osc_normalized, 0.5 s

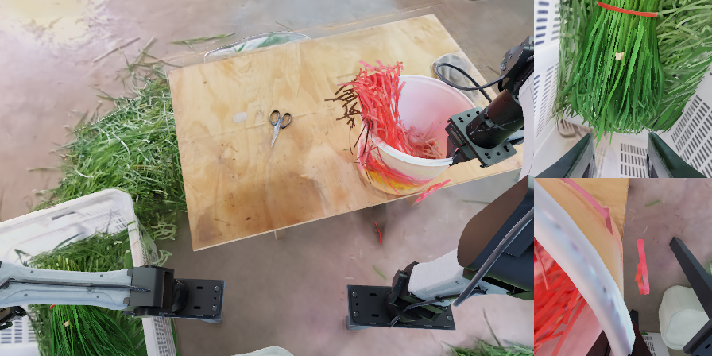R 253 -323 675, 6 7 -100, -91 -40 -8, 8. L -51 669 387, 0 -2 -100, 67 -75 1, 33. Camera -87 3 1220, 47 6 -88, 4 -100 -4

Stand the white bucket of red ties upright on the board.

[0.311, 0.324, -0.012, 0.030, 0.003, -0.007, 1.00, 0.000, 0.000, 0.000, 0.000, 0.000, 0.000, 0.31]
